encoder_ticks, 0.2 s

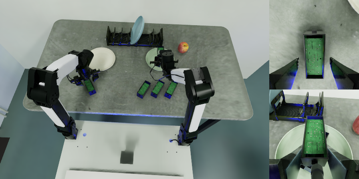R joints 17 109 56 23 9 5, 498 -184 79, 85 9 -52, 10 -99 0, 40. L joints -11 96 65 -57 -4 -41, 291 256 61, 1 6 -100, 50 -86 -4, 58. Camera -187 -29 920, 47 1 -89, 5 -100 2
2247,3289,2686,2315,2156,2110,40,1919,3139,2792,1394,1999,1577,58

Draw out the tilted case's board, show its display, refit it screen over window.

2248,3244,2706,2248,2154,2104,0,1918,3117,2842,1328,2000,1577,59
